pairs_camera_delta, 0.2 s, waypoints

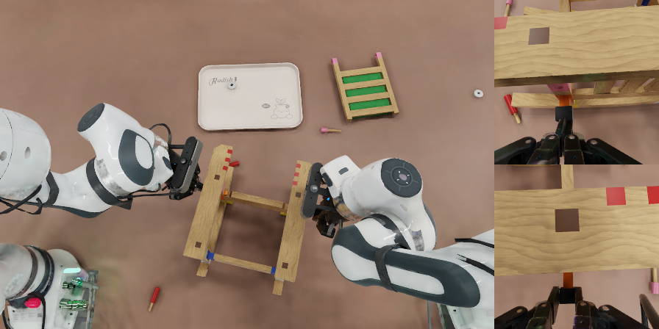R 178 121 951, -20 28 94, 24 -91 33, 19. L -121 59 987, 49 42 76, -27 90 -33, 0. Camera 1034, -2 -35 -94

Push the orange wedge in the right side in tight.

R: position x=+6 y=+2 z=+4 rotation rx=+0.1 ry=+0.9 rz=-0.3 grip=-19 | L: position x=+0 y=+0 z=+0 rotation rx=+0.2 ry=-0.1 rz=-0.1
